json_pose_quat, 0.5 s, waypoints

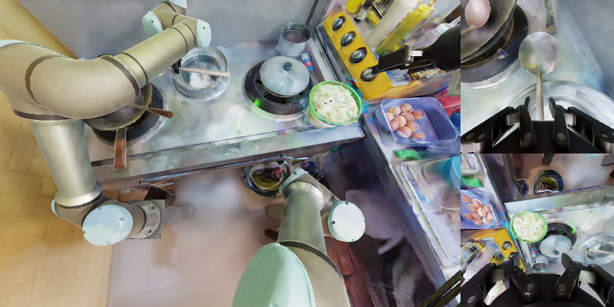R 374 -433 419, 48 -2 -88, -1 100 -2, 88. L 743 251 94, -1 29 -96, 99 -15 -6, 42. Camera 54 -22 740, 31 1 -95, -2 -100 -1
{"right": {"position": [0.374, -0.433, 0.419], "rotation": [0.248, -0.006, 0.969, -0.011], "gripper": 0.088}, "left": {"position": [0.743, 0.251, 0.094], "rotation": [0.114, -0.754, -0.641, -0.089], "gripper": 0.042}}

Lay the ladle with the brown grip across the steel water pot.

{"left": {"position": [0.734, 0.268, 0.140], "rotation": [0.085, -0.765, -0.635, -0.072]}}
